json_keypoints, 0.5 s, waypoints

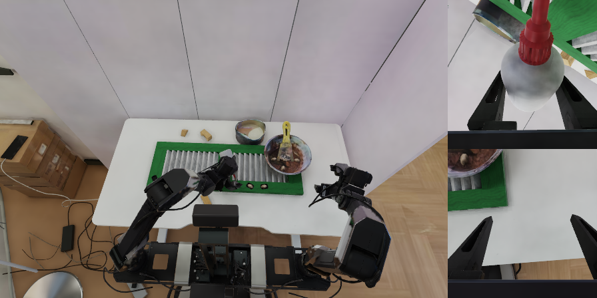R 257 -411 185, 57 -6 -82, -10 -100 0, 97. L 407 -20 125, 83 -21 -52, -11 85 -52, 55. Camera -117 -37 1054, 53 3 -85, 3 -100 -2
{"right": {"points": [188.1, -404.6, 282.9, 262.4, -353.3, 184.7, 251.3, -469.4, 184.8]}, "left": {"points": [307.2, 4.9, 187.7, 402.4, 11.5, 105.9, 410.7, -51.8, 144.4]}}

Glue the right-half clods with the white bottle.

{"right": {"points": [188.5, -405.0, 282.7, 262.4, -352.8, 184.3, 251.5, -469.9, 184.4]}, "left": {"points": [295.7, 35.7, 202.8, 333.6, -7.4, 96.1, 352.7, -27.8, 116.7]}}
